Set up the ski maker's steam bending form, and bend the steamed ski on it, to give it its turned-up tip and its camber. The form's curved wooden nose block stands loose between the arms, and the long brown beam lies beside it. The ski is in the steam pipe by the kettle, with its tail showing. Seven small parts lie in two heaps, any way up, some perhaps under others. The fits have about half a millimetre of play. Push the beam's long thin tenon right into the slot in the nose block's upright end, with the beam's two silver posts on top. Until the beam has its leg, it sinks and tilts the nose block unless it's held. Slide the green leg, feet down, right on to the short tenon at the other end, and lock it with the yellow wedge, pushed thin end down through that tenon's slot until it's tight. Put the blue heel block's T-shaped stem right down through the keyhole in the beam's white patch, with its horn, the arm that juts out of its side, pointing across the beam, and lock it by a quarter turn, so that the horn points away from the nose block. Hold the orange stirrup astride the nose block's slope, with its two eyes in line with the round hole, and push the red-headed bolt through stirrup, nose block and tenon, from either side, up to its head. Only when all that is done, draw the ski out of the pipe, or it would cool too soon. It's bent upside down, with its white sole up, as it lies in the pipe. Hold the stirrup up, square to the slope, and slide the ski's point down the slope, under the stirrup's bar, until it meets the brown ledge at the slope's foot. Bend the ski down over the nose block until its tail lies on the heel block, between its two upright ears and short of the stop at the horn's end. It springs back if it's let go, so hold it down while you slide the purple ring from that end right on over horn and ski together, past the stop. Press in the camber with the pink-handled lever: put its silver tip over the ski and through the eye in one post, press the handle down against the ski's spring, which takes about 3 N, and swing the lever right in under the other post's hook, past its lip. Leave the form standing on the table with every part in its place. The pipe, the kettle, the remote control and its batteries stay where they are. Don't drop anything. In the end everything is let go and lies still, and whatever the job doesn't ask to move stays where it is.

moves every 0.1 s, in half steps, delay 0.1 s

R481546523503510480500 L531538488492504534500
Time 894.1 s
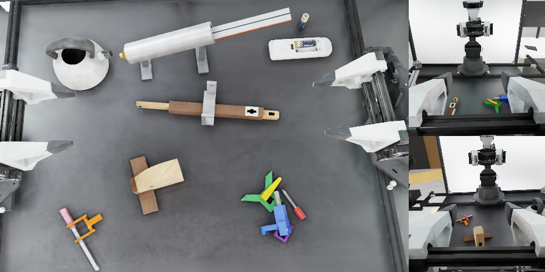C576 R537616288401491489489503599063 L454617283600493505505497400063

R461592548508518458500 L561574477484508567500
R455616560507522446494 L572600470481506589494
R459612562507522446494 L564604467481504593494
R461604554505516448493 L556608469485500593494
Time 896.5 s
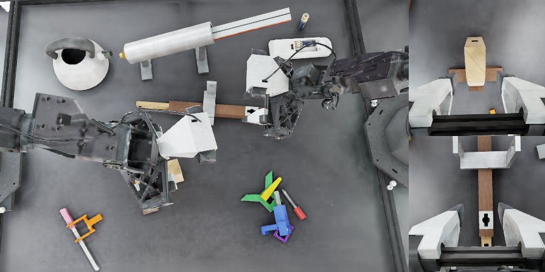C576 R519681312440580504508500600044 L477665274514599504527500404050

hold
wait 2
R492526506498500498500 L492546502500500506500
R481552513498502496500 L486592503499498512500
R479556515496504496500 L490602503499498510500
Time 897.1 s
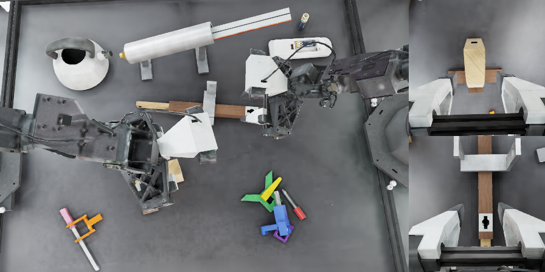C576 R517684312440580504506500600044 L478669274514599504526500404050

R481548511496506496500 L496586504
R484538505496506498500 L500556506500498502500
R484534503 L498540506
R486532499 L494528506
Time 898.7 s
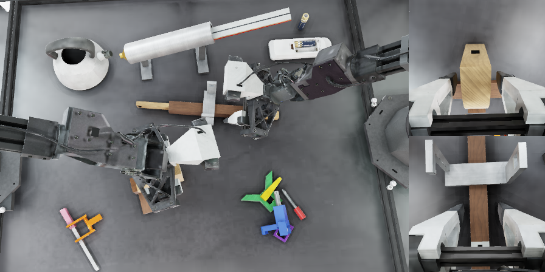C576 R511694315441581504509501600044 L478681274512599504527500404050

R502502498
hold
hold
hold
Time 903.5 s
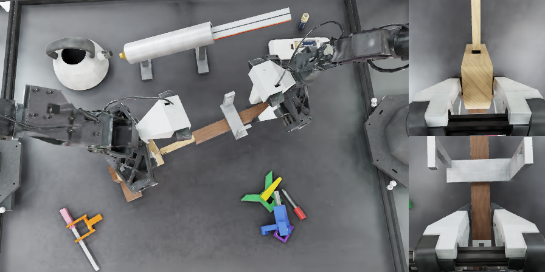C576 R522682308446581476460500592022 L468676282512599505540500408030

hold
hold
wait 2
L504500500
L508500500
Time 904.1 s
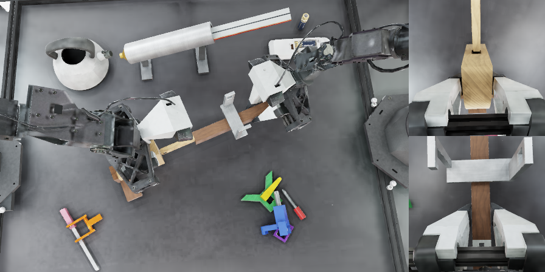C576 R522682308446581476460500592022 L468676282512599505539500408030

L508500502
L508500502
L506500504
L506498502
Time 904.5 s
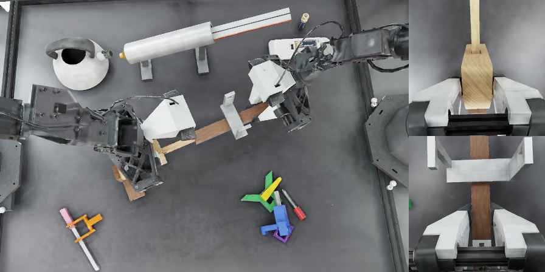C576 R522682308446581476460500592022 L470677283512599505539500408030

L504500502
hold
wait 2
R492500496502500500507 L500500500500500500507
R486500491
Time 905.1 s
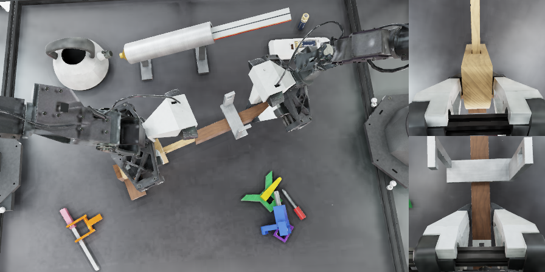C576 R522682308446581476460500592022 L470677283512599505539500408030

R481502489
R479504489
R475506489 L500500500
R471508486
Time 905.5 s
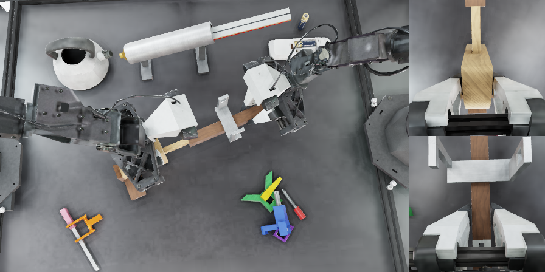C576 R518681306445580477460499592022 L470677283512599505539500408030

R469508486
R469508486
R469508486
R467508486
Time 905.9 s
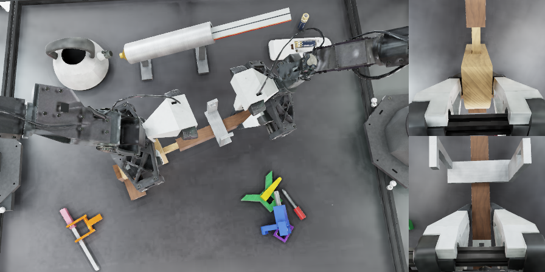C576 R513681304445580477461500592022 L470677283512599505539500408030

R471510486
R475510489
R480508491
R484510493
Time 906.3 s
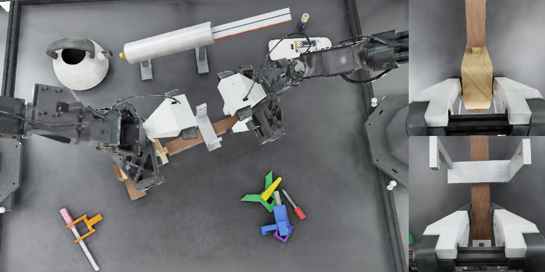C576 R508681302445580476460500592022 L470677283512599505539500408030

R486508495
R490508495500500498500
R494508496
R496508496
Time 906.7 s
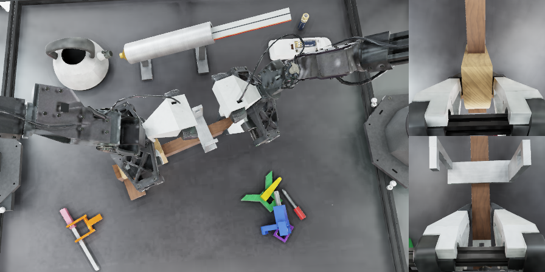C576 R506681301445580477460500592022 L470677283511599505539500408030

R496506496
R496506496
R496506498
R496506498
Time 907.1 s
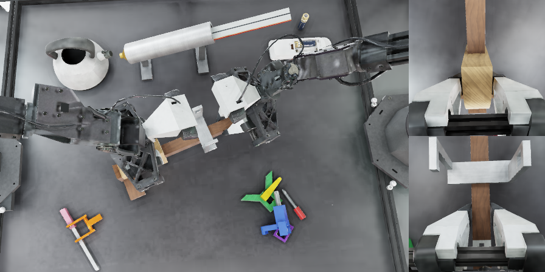C576 R506682301446581477461500592022 L470677283511599505539500408030

R496502498
hold
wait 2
R500500498500500500490 L502500500500500500490
L500500500
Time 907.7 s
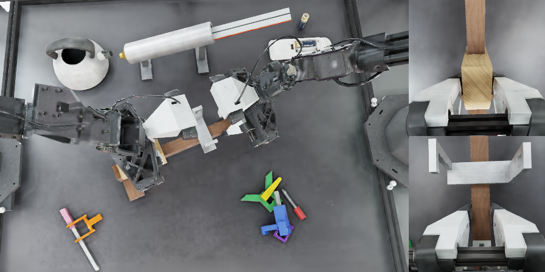C576 R506682301446581477460500592022 L470677283512599505539500408030

L502498500
hold
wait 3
R500500500500500500519
R500500500500500502519
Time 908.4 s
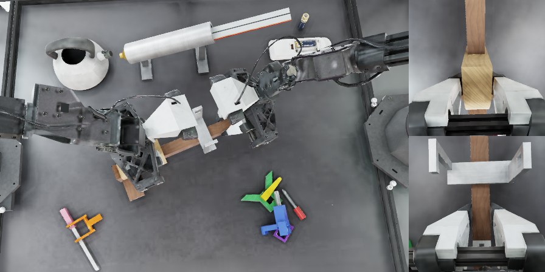C576 R506682301446581477460500592026 L470677283512599505539500408030

R502500500500500500513
R506504508
R508504508
R506504506
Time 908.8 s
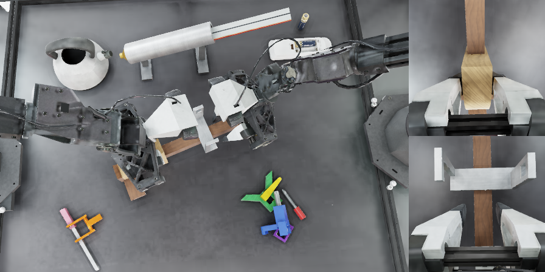C576 R505682300445580476460500592039 L470676283512599505539500408030

R504504506
R511472515500502502500
R519442523502502506500
R525426513500502502500
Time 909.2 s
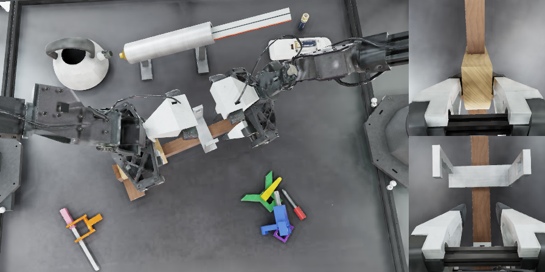C576 R506678302444580477461499592039 L470676283512599505539500408030

R532430500496500496500
R527456475481512479500
R520476463470528468500
R517492455462542456500
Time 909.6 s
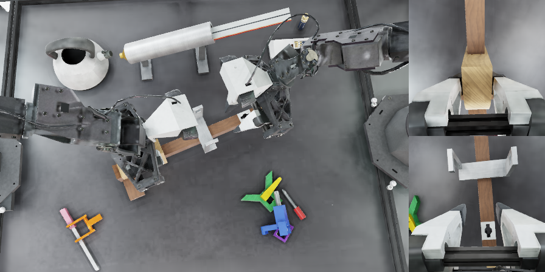C576 R512670300451583473472515595039 L470676283512599505539500408030

R517496447463548452500
R519502447469552444500
R521508447473552440500
R521506449483554439500
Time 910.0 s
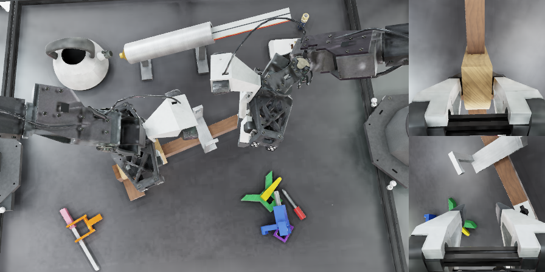C576 R516671291470589467516539591039 L470676283512599505539500408030

R523506451491558437500
R523506453501560438500
R525506455509558440500
R522506457519558443500
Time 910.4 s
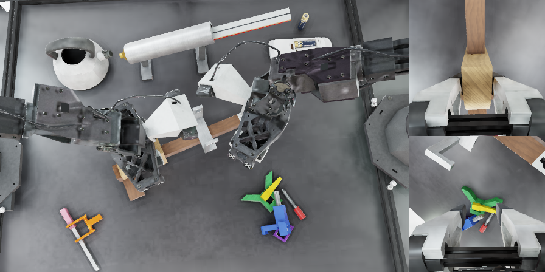C576 R521672283495596471565526572039 L470676283512599505539500408030

R522504459527560445500
R524504459537560452500
R524502459542560456500
R526500461550558465500
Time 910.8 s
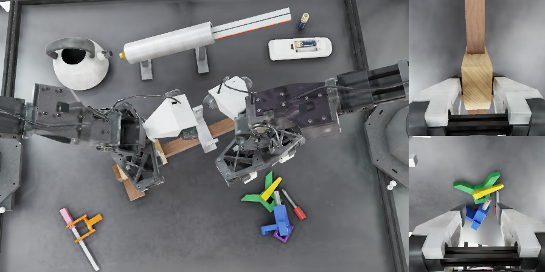C576 R526672275518598487592489538039 L470676283512599505539500408030

R530500466558558471500
R522502469561552487500
R516504469564548498500
R510504472562544501505
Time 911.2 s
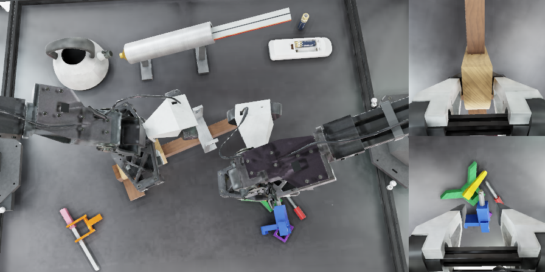C576 R531672268529595512596472493039 L470676283512599505539500408030

R507504476558542503505
R505502478554536503500
R505502476550532503500
R497508474560544503500
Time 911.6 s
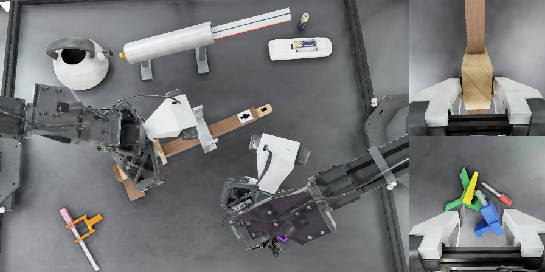C576 R532674263534588534590480460043 L470677283512599505539500408030

R489514475572558502500
R463526472552540501500
R444536469528518500500
R455522479512506501500
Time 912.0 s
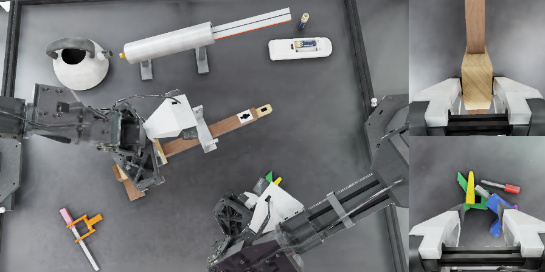C576 R527679257545575549576497435043 L470677283512599505539500408030

R480506493506502502500
R494496500
R496494502
R498494502
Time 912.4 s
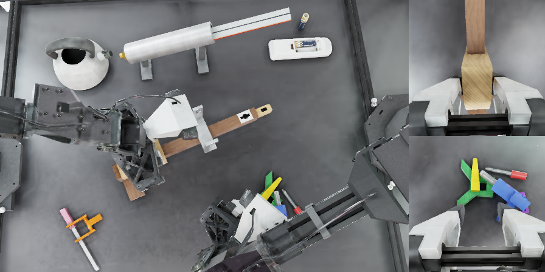C576 R524681255545574549575499434043 L470677283512599505539500408030

R498494502
R498496500
hold
hold
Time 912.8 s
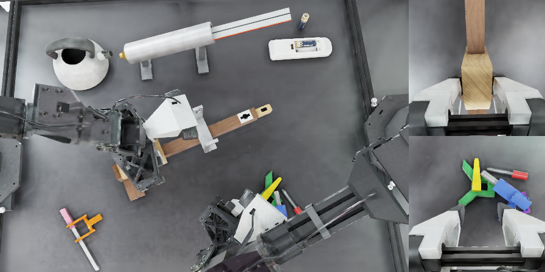C576 R524680256545574550575500434043 L470677283512599505539500408030

hold
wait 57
R519522527484504507479
R535544552467506514479
R529546552471506514488
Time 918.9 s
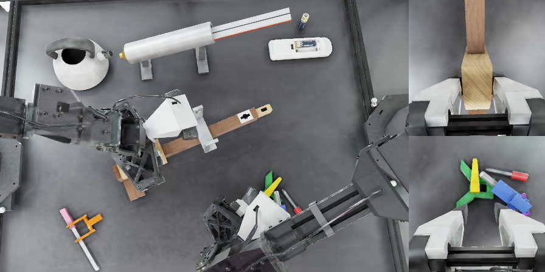C576 R527684258542579544575497434024 L470677283512599505539500408030

R516540539483506511500
R513532517494502504500
R512522509
R508514506
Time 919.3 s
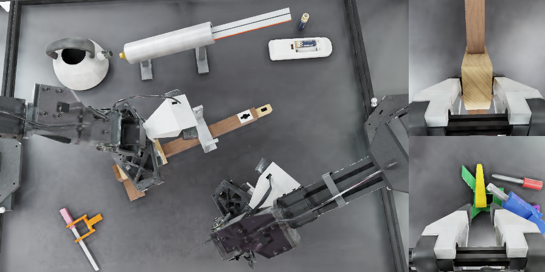C576 R529690263539584537573496432023 L470677283512599505539500408030

R506512506498500502500
R504506504
R504504504
R504498504
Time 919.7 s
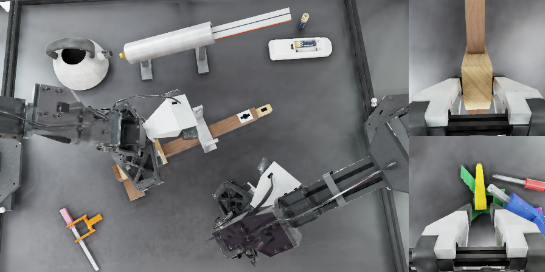C576 R529692263538585537574496432023 L470677283512599505539500408030

R504498504
R502498504
R502498504
hold
hold
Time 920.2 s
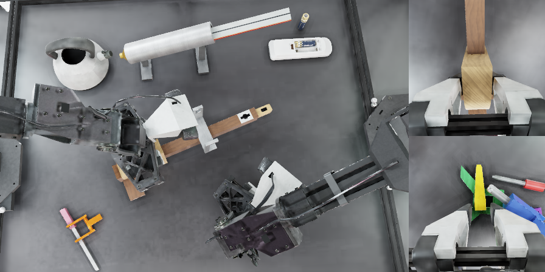C576 R530692264538585537574496432023 L470677283512599505539500408030

hold
hold
R500500502500500498476
R502500500500498498476
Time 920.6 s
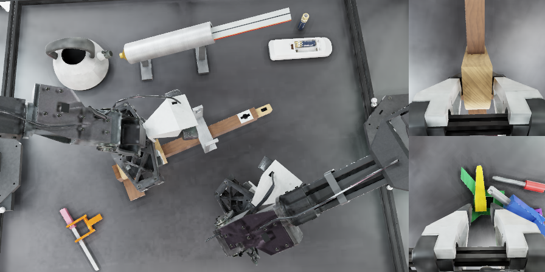C576 R530691264538585536573496432014 L470677283512599505539500408030

R500500500500500500486
R500500500500500500486
R500502498500500500486
R492480494500500504490
R486462491498500506490
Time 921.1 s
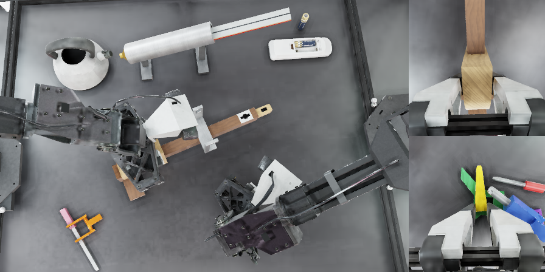C576 R530691264539585536573496432014 L470677283512599505539500408030

R490444493500500504490
R498438498502500498490
R502456498
R498478498
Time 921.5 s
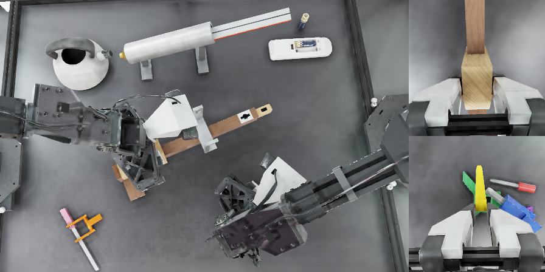C576 R530682264540584537573496432014 L470677283512599505539500408030

R496492496
R494496496
R494496496
R494496496
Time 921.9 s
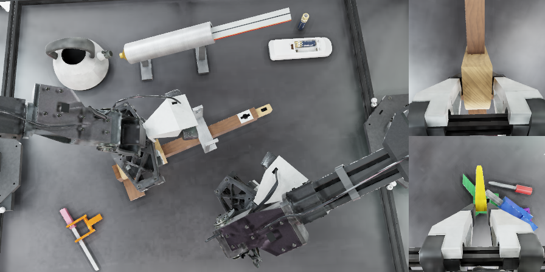C576 R530682264540584537573496432014 L470677283512599505539500408030

R496496496
R498498498
hold
hold
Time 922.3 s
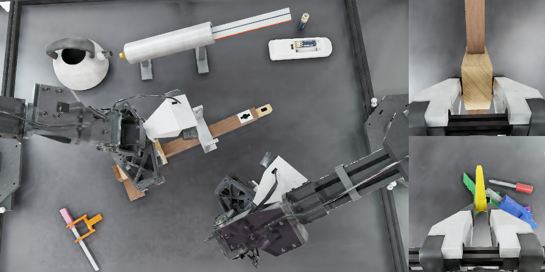C576 R529681264539584537573496432014 L470677283512599505539500408030

hold
R495512526500468502490
R491528552500438504490
R484540565502422500490
R480546565504418496490
R475546551504430496490
